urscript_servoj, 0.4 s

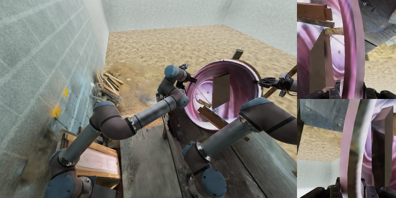R joints 21 -47 40 -48 -27 -127, 596 -898 378, 74 56 -36, -60 80 1, 36. L joints 31 -36 33 -143 -91 -12, 628 -422 374, 41 -72 -56, 78 59 -20, 36. Camera -57 -57 926, 67 -1 -74, -3 -100 -1
servoj([0.3696, -0.8170, 0.6938, -0.8347, -0.4663, -2.2144]) # right
rq_move(151) # right
servoj([0.5349, -0.6203, 0.5719, -2.4949, -1.5902, -0.2129]) # left
rq_move(150) # left

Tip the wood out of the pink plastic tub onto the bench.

servoj([0.3139, -0.8045, 0.6426, -0.6149, -0.3927, -2.4693]) # right
rq_move(255) # right
servoj([0.4917, -0.6376, 0.5990, -2.5851, -1.5112, -0.1383]) # left
rq_move(254) # left
